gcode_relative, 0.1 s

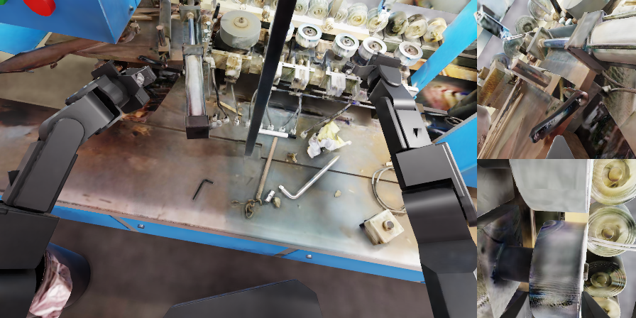R 753 -477 250, 91 -35 -21, 19 -7 98, 32. L 690 182 320, 83 -50 -26, -50 -45 -74, 0. Camera 230 88 766, 42 -16 -89, -18 -98 9

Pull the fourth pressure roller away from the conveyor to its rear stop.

T1 G91 G1 X-1.1 Y-0.2 Z0.0 A0.0 B0.0 C0.0 S23.6
